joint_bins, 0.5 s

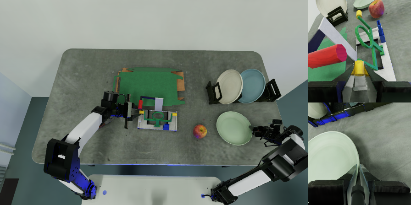R joints -52 117 75 -39 -49 -47, 335 -532 27, 62 38 -69, 11 -91 -40, 4. L joints -15 100 65 -17 48 75, 371 73 122, 19 -83 -53, -91 5 -42, 16. Camera 15 13 959, 44 -1 -90, 2 -100 2

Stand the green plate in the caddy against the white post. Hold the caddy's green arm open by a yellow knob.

142 82 120 129 123 93 0 123 99 80 187 118 133 0
